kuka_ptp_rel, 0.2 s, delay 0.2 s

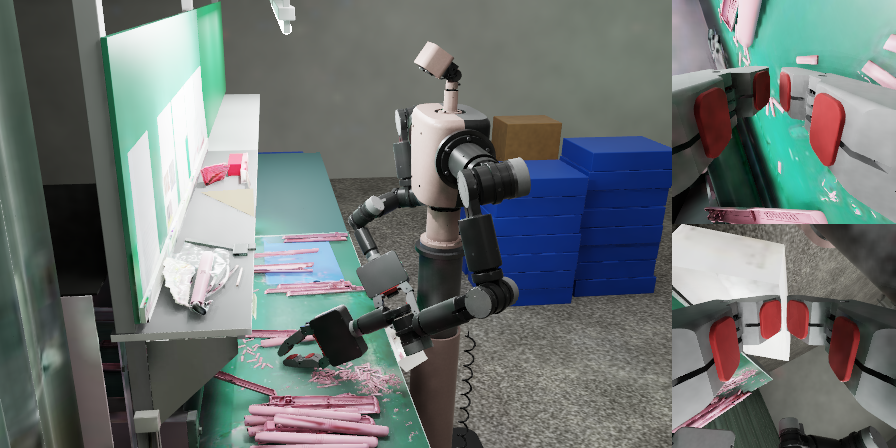R joints -97 106 -143 85 30 -72 -32, 108 88 15, -33 69 -65, -87 4 48, 9. L joints -79 -68 134 -77 89 9 -11, 503 196 17, 71 -44 -56, -42 37 -83, 22. Camera 533 1834 1027, -10 -93 -34, -99 11 0

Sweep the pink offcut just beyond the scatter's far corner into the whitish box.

R: GRIP(8.8)
L: PTP_REL {A1 -0.26, A2 -3.52, A3 -6.37, A4 2.15, A5 -3.09, A6 -8.34, A7 8.91}
L: GRIP(22.5)
